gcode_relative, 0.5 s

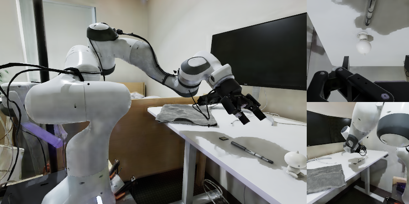R 467 -233 113, -6 -75 -65, 100 -9 1, 87. Camera -61 -440 261, 53 82 -19, 84 -54 1

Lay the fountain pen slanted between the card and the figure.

G91 G1 X0.3 Y0.6 Z-0.3 A0.1 B-0.1 C0.0 S87.6
